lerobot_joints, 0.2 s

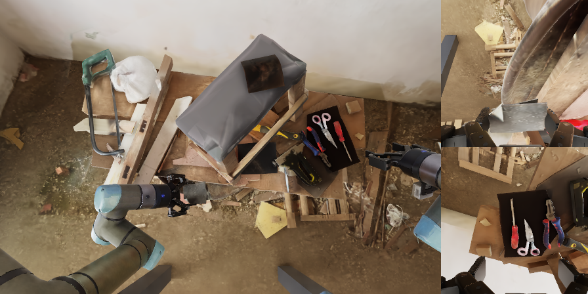R joints 57 -93 125 -145 -66 -41, 545 -458 202, 50 18 -85, -26 96 5, 88. L joints 58 -61 137 -201 -122 47, 425 122 38, 12 -70 -70, 99 7 11, 70. Camera 337 20 977, 27 1 -96, 1 -100 0
{"right_j1.pos": 57.4, "right_j2.pos": -92.5, "right_j3.pos": 125.3, "right_j4.pos": -144.5, "right_j5.pos": -65.7, "right_j6.pos": -41.4, "right_grip.pos": 100, "left_j1.pos": 57.9, "left_j2.pos": -60.8, "left_j3.pos": 137.0, "left_j4.pos": -200.5, "left_j5.pos": -122.0, "left_j6.pos": 47.2, "left_grip.pos": 80}

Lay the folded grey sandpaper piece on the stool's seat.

{"right_j1.pos": 57.4, "right_j2.pos": -92.5, "right_j3.pos": 125.3, "right_j4.pos": -144.5, "right_j5.pos": -65.7, "right_j6.pos": -41.4, "right_grip.pos": 100, "left_j1.pos": 58.3, "left_j2.pos": -63.5, "left_j3.pos": 138.5, "left_j4.pos": -199.2, "left_j5.pos": -122.3, "left_j6.pos": 47.5, "left_grip.pos": 35}
